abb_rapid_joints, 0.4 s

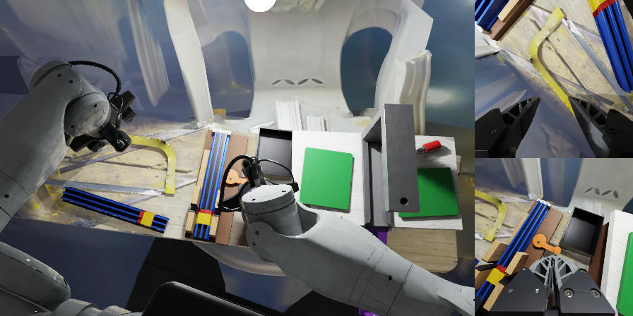R joints -59 -70 2 -92 79 31 -51, 299 71 69, 37 25 -89, 58 -82 1, 0. L joints 101 -49 -85 -92 60 -19 -68, 314 373 77, 15 2 -99, -89 43 -12, 49. Camera 88 22 992, 27 10 -96, 35 -94 0
T_ROB_R: MoveAbsJ [-58.7,-70.1,2.1,-91.8,78.7,30.6,-51.3], vmax, fine, tool0;
T_ROB_R: g_MoveTo 0.0;
T_ROB_L: MoveAbsJ [100.6,-49.1,-84.9,-92.3,60.2,-18.9,-67.7], vmax, fine, tool0;
T_ROB_L: g_MoveTo 49.1;

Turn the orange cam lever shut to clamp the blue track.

T_ROB_R: MoveAbsJ [-58.3,-71.7,1.2,-86.4,77.1,29.3,-47.0], vmax, fine, tool0;
T_ROB_L: MoveAbsJ [100.1,-48.3,-90.4,-86.5,54.1,-17.8,-69.6], vmax, fine, tool0;
T_ROB_L: g_MoveTo 49.7;
